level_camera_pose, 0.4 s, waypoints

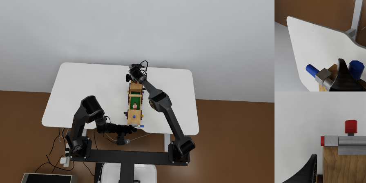R 17 1039 647, 2 93 35, 100 0 -5, 99. L -4 1066 266, 70 70 12, -71 70 6, 38. Camera 1200, 2 89 46, 100 -2 0
R504760412502593535600500495099 L499767316570570512429570506038

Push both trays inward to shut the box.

R504761412502594535600500495100 L499766317570570513429570506038
